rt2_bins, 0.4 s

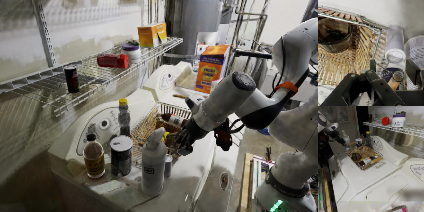R 405 139 143, 46 -2 -89, -23 96 -15, 50. Camera 270 648 634, 34 -78 -52, -91 -42 5

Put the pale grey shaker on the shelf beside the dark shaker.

0 127 131 123 129 129 129 109
